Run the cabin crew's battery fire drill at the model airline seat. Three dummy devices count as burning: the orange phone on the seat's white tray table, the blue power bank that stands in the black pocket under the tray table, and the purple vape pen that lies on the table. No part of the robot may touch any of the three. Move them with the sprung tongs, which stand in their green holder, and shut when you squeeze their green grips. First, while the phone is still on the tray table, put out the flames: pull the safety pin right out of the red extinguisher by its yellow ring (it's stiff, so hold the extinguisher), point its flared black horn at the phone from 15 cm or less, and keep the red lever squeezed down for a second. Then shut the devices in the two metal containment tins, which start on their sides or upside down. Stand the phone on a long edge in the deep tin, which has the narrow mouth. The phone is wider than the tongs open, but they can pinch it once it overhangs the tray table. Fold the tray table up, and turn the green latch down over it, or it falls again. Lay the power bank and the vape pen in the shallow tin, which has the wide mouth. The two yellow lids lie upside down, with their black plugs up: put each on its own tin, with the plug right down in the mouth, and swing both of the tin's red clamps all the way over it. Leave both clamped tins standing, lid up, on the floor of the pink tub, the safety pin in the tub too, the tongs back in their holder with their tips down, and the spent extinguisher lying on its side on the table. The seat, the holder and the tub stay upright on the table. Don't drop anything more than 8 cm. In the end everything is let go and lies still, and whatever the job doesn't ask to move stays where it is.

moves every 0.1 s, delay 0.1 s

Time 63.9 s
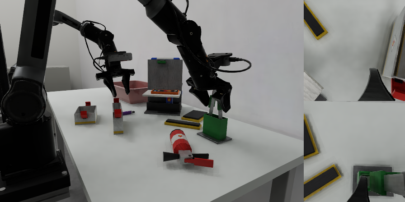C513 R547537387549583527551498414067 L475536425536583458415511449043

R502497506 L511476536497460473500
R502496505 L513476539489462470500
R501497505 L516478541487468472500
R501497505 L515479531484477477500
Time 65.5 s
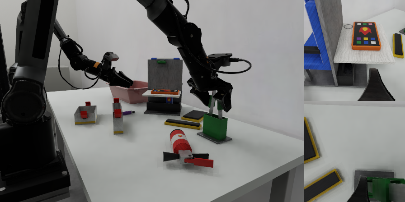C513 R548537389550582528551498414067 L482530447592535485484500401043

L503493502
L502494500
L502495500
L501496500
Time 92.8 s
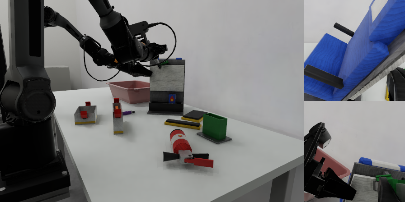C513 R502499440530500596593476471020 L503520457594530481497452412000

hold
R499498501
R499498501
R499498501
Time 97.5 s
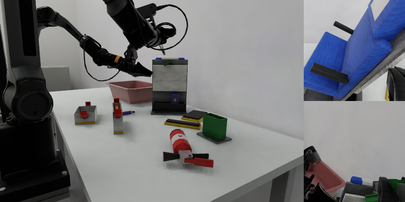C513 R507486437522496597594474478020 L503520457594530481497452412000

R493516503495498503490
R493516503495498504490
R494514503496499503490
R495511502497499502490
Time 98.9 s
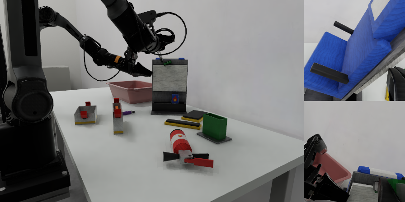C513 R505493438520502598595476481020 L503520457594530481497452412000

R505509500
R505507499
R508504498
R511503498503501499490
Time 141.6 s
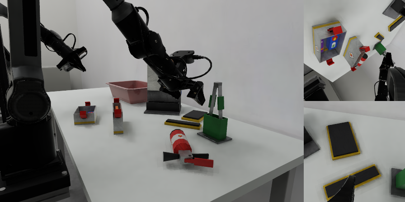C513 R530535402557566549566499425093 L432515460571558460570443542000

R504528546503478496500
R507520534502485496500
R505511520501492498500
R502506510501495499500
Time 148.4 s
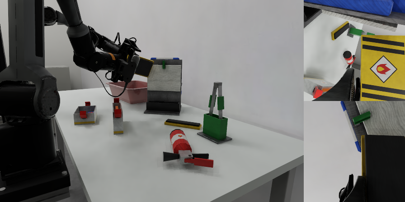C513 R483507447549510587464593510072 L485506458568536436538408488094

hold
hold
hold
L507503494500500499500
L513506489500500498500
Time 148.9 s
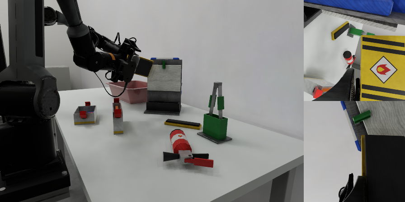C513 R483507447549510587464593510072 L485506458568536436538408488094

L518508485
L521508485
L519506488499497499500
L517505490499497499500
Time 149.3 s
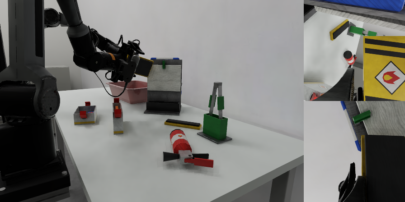C513 R483507447549510587464593510072 L490509452567536435536408487094

L512503496
L508501500
L505499503
L504499503
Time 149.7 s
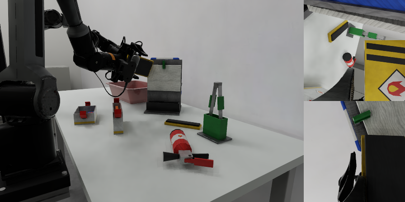C513 R483507447549510587464593510072 L493511449567535435536408487094

L503499503
L503499502
hold
hold
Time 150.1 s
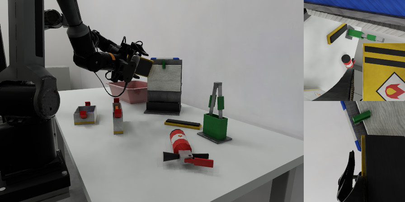C513 R483507447549510587464593510072 L493511450568535436536407488094

hold
hold
hold
L500500500500500500460
L500500500500500500460
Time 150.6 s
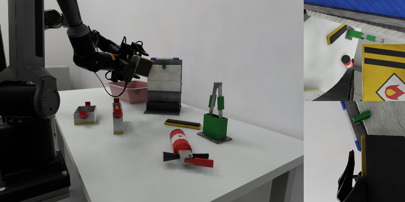C513 R483507447549510587464593510072 L494511450569535436536407488086

L500500500500500500460
L500500500500500500460
L500500500500500500460
L500500500500500500460
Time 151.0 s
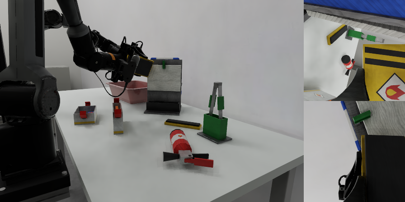C513 R483507447549509587464593510072 L494511450569535436536407488072

hold
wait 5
R500500499500500500523
R500500499500500500523
R500500500500500500519
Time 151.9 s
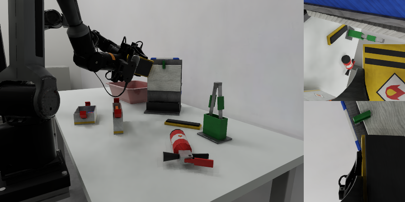C513 R483507447549509587464593510083 L494511450569535436536408488072

hold
L499498499
L499498499
L499498499
R492501486
R485500474 L499498500
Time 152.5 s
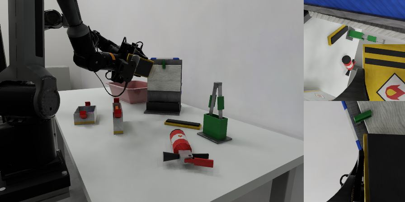C513 R483506447549509587465593510094 L494511450569535436536408488072

R489497453495502499500
R498494439490504497500
R518492429480506492500 L491503493505507498490
R533494425472507490500 L483507487509513496490
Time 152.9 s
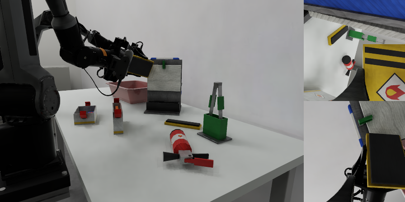C513 R480503432550512586468594506094 L494511450569535436536408488072

R538497430470506490500 L467515477516524492490
R534500436472505491500 L455522469522532490490
R522504453478503494500 L448526466526536488490
R513505468484502497500 L445527466528538488490
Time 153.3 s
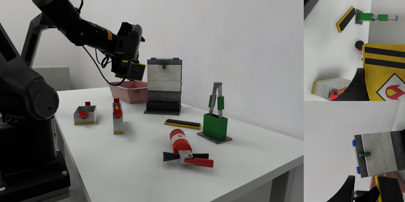C513 R492499411559528576478596481094 L484516443555542427522409464072

R506505484491500499500 L446526470528538487490
R502502493496500500500 L448525473528538486490
R500501498 L451523478527538485490
L454522482527538484490
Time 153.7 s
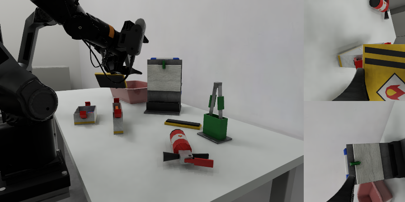C513 R494500405560534572480594472094 L466524433530558425486424436072

L458519487526538484490
L461517490525538484490
L465518493525538484490
L468519493524538484490
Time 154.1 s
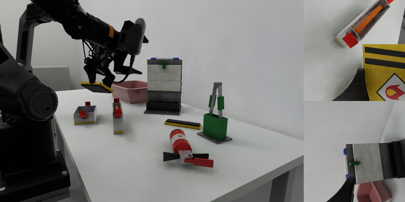C513 R494500405560534572480594472094 L452530428512574434444450434072

L472522494523538483490
L475523494523538483490
L480522495520535484490
L484521495518532486490
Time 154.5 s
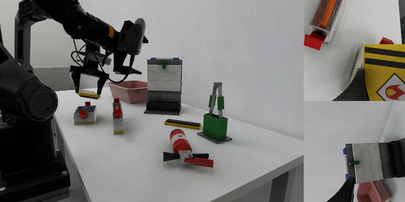C513 R494500405560535572480594472094 L442536425501587451412477458072

L491522499512522490490
L497523501508513493490
L500517503504505496490
L501512503503502498490
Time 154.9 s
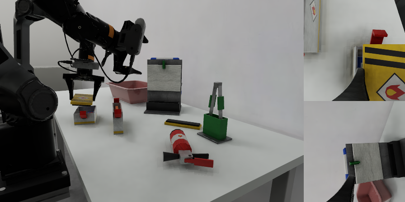C513 R494500405560535572480594472094 L438542424500592461403491479072

L501508503
L500507503
L500507503
L500507503
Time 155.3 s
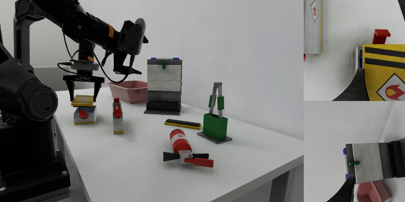C513 R494500405560535572480594472094 L439543424501592462402493479072

L500506503
L500504502
L500502501
hold
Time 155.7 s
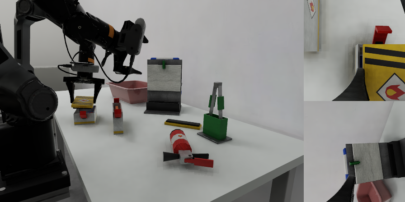C513 R494500405560535572480594472094 L439544425500593463402492480072

hold
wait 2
L499504500
L500508500499499500490
L500511500
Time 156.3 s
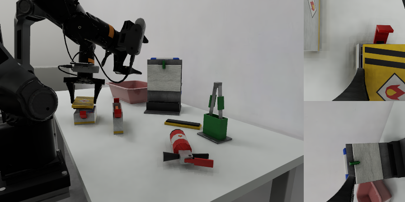C513 R494500405560535572480594472094 L438545425500593464402492480072

L501511499
L502506499
L502502499
hold
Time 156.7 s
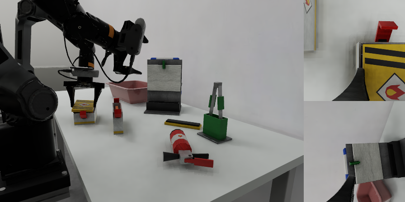C513 R494500405560535572480594472094 L438548425500593464402493480072

hold
L503500500
L505500501
L506499501
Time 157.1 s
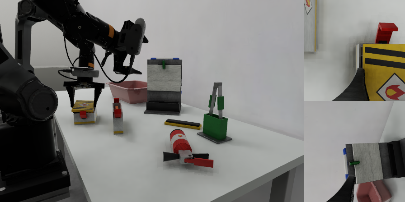C513 R494500405560535572480594472094 L438548425501593463402492480072

L507499502
L507500502
L505502501
L503502501500500498490
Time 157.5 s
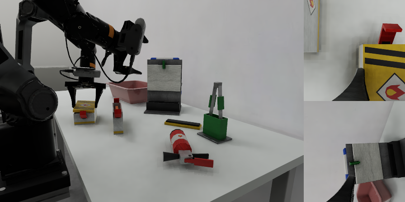C513 R494500405560535572480594472094 L440549425501593463402492480072

L502502500500500497490
L501502500501500496490
L500502500501500495490
L500503501502500495490
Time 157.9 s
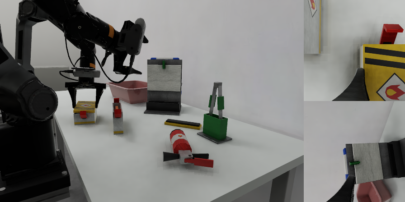C513 R494500405560535572480594472094 L440549425503593462402495480072

L500503500502500494490
L500502499501500496490
L500502497
L499501496
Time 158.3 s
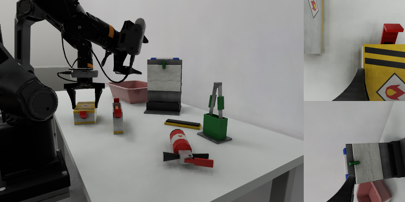C513 R494500405560535572480594472094 L440549425507593463402500480072

L499501495
L498502496498500499490
L498503497496500499490
L498504498494500499490
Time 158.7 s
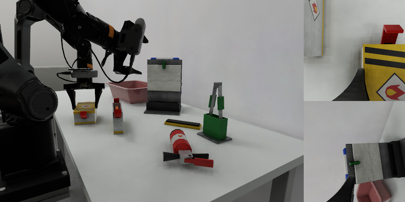C513 R494500405560535572480594472094 L440549424508592463402500480072

L498504500493501499490
L498504500496501499490
L498504500
L498503501
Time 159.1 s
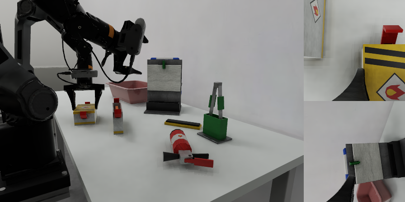C513 R494500405560535572480594472094 L440550423510589456402501479072

L498503500
L498503500
L498503500
L498503500
L498503500
L498503500
L498503500
R512504494495502503500 L498503500500501500515
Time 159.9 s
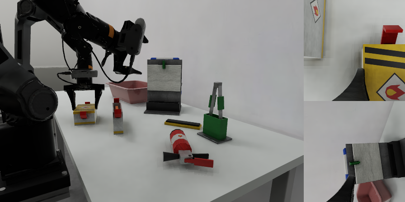C513 R494500405560535572480594472094 L440550423510589456402501479072

R523508489491503505500 L498503500500501500515
R537511480486503509500 L498489505500500500513
R546515473483502512500 L499474509
R544511471485498512500 L521461509495490493500
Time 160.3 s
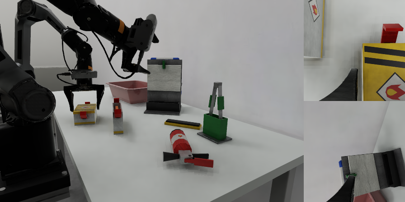C513 R504500400561544566473590465094 L440550424510589456402501480086

R536505473490494510500 L545453509491481486500
R524500481495494508500 L569462504488471482500
R515499486498494505500 L584472499486464481500
R507502493499496504500 L591481498484463484500
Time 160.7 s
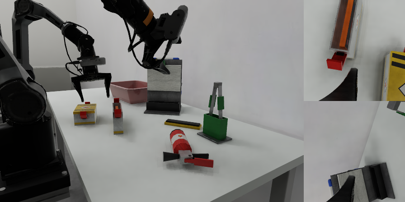C513 R517499391555556562466583456094 L454540425530583452409511460086

R502504498499497503500 L591487498482465489500
R500505502 L589494497482469491500
R499505502 L587499496482471492500
R499506501 L576507494485475494500
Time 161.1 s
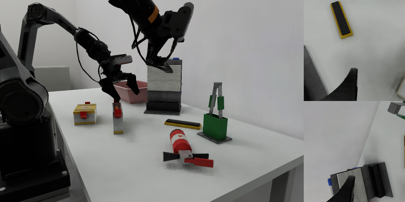C513 R518499389553557563466582454094 L485539425559569457434510425086

R499506501 L566512492488478496500
R499505501 L547511491491485498500
R500503501 L533508490493489498500
L519500492496495498500
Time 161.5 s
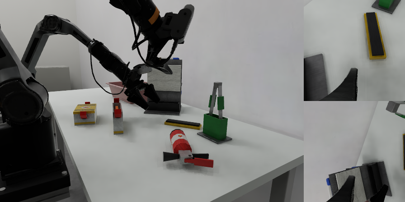C513 R518500390552558563465582454094 L505546423570563466455502411086

L511493494498498498500
L506489495
L504489495
L503490495
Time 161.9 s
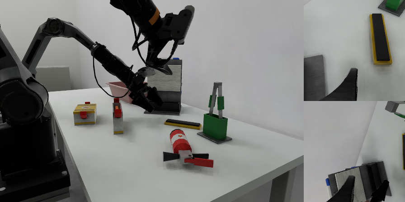C513 R518500390552558563465582454094 L508548423571563468458500409086

L503490495
L503491496
L502493497
L501495498
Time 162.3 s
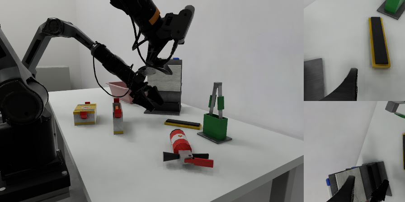C513 R518500390552558563465582454094 L508547422571562467458500409086

L500497499
L500497499
L500497499
L500498499
L500498500
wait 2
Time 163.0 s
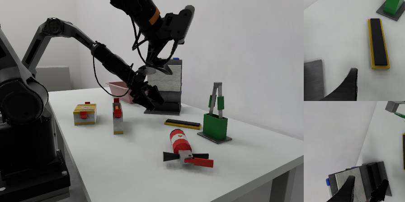C513 R518500390552558563465582454094 L508546422572562467458500409086

hold
hold
hold
L500500500500500500460
L500500500500500500460
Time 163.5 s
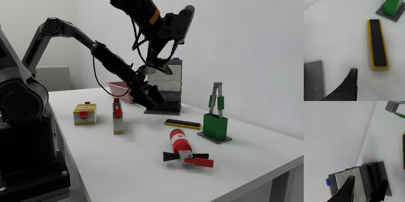C513 R518500390552558563465582454094 L508546421572561467458500409079

L500500500500500500473
L500500500500500500492
hold
hold
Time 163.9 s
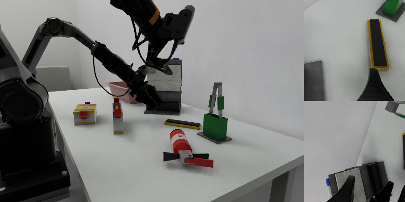C513 R518500390552558563465582454094 L508546421572561467458500409045

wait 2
L510508495
L521517491
L528525487
L529533486
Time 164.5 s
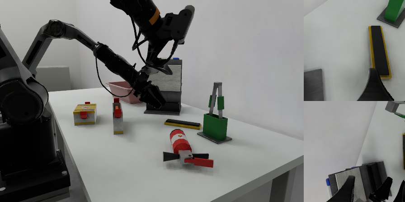C513 R518500390552558563465582454094 L513546420573559466458500409045

L524531488501499501500
L520526491
L516520494
L514517495
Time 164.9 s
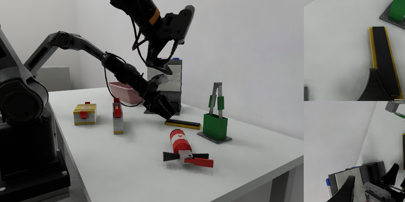C513 R518500390552558563465582454094 L520554415572560465457500410045

L510515497
L507514497
L503511498
L501509499
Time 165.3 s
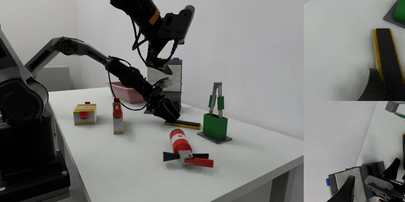C513 R518500390552558563465582454094 L525557414572560466457500410045

L500508499
L500507499
L500508500
L500507500
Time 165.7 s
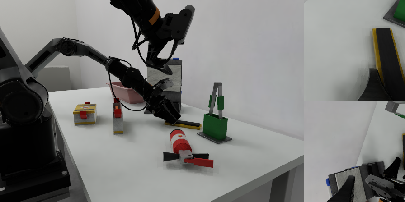C513 R518500390552558563465582454094 L525558414572560466457500410045

L500504501
hold
hold
hold
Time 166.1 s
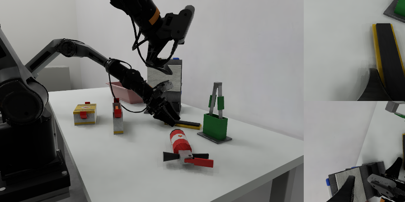C513 R518500390552558563465582454094 L524560414572561466457500410045

R500500500500500500460 L501499501500500500460
R500500500500500500460 L501499501500500500460
R500500500500500500475 L500499500500500500470
R500500500500500500495 L500499500500500500470
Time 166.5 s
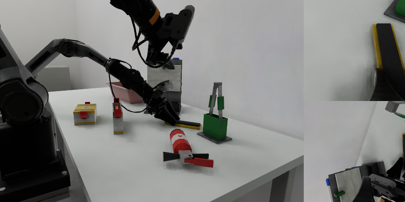C513 R518500390552558563465582454059 L524559414572561466457500410031

L500500500500500500470
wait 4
L499490500499499500490
L499480499
L492461492489490500490
